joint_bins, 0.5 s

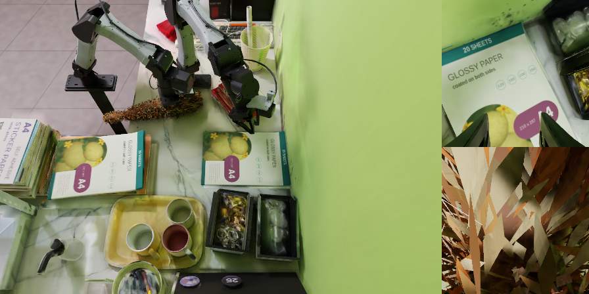R joints 69 119 88 -60 0 -39, 137 149 28, -1 -2 -100, 95 32 -1, 42. L joints 32 92 83 -46 -9 -32, 341 454 202, 40 43 -81, 87 -44 20, 39. Camera 828 345 1014, -45 0 -89, 0 100 0

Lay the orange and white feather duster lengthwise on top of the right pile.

111 115 155 92 129 118 52 125 128 125 125 123 127 104
